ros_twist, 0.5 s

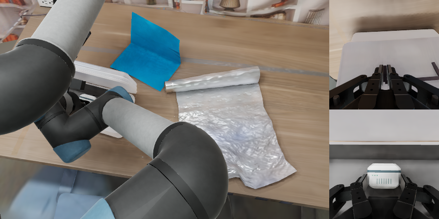R 502 354 49, 54 -9 -84, -15 -99 0, 57. L 588 390 190, -50 3 -87, -17 -98 6, 8. Camera 45 25 873, 50 7 -86, 15 -99 0

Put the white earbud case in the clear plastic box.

right_twist: {linear: {x: 0.004, y: -0.001, z: -0.008}, angular: {x: 0.00, y: 0.00, z: 0.00}}
right_gripper: {position: 0.017}
left_twist: {linear: {x: 0.000, y: 0.000, z: 0.000}, angular: {x: 0.00, y: 0.00, z: 0.00}}
left_gripper: {position: 0.000}
